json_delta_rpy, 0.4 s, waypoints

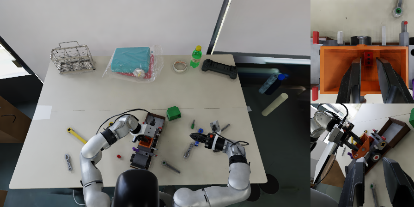R 286 -218 160, 43 86 -26, 48 -46 -74, 22. L 301 -16 83, -17 -48 -86, -94 33 0, 20. Camera -5 -37 995, 48 -2 -88, -3 -100 1

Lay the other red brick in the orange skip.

{"right": {"position": {"x": 0.1, "y": -0.4, "z": -0.1}, "rotation": {"roll": 0.0, "pitch": 0.1, "yaw": 0.0}}, "left": {"position": {"x": 2.1, "y": 3.9, "z": 8.0}, "rotation": {"roll": 0.2, "pitch": -0.2, "yaw": 0.0}, "grip": 0.23}}
